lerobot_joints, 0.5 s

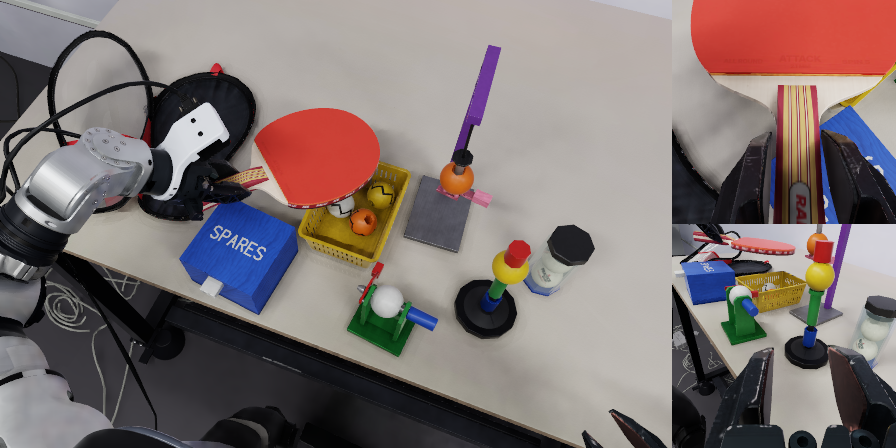R joints 4 -78 20 31 81 -31 79, 249 -261 144, 54 84 -11, 84 -53 8, 32. L joints -46 70 -19 3 -50 67 -38, 342 205 136, 58 -43 -69, -58 -81 2, 28. Camera 74 -59 687, 43 21 -88, 44 -90 0
{"right_j1.pos": 3.6, "right_j2.pos": -78.1, "right_j3.pos": 19.9, "right_j4.pos": 30.5, "right_j5.pos": 80.8, "right_j6.pos": -30.9, "right_j7.pos": 78.9, "right_grip.pos": 37, "left_j1.pos": -45.7, "left_j2.pos": 70.1, "left_j3.pos": -18.7, "left_j4.pos": 3.0, "left_j5.pos": -49.6, "left_j6.pos": 66.7, "left_j7.pos": -37.6, "left_grip.pos": 33}

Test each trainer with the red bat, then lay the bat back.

{"right_j1.pos": 3.6, "right_j2.pos": -78.1, "right_j3.pos": 19.9, "right_j4.pos": 30.5, "right_j5.pos": 80.8, "right_j6.pos": -30.9, "right_j7.pos": 78.9, "right_grip.pos": 37, "left_j1.pos": -38.4, "left_j2.pos": 67.1, "left_j3.pos": -10.9, "left_j4.pos": 11.9, "left_j5.pos": -49.3, "left_j6.pos": 65.0, "left_j7.pos": -24.3, "left_grip.pos": 0}
